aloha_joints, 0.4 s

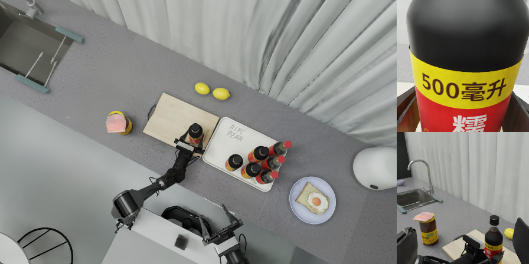R joints 47 57 -84 11 30 -6, 188 -53 432, 61 79 -2, 79 -61 -4, 79. L joints -30 99 -56 -52 -41 37, 469 146 118, 98 4 -19, 4 -100 -1, 64. Camera 228 19 1418, 19 9 -98, 43 -90 0
[-0.530, 1.724, -0.982, -0.909, -0.723, 0.638, 0.65, 0.824, 0.992, -1.458, 0.198, 0.527, -0.107, 0.80]

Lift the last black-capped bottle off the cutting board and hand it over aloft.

[-0.548, 1.612, -1.018, -0.997, -0.694, 0.760, 0.24, 0.821, 1.012, -1.447, 0.230, 0.545, -0.103, 0.81]
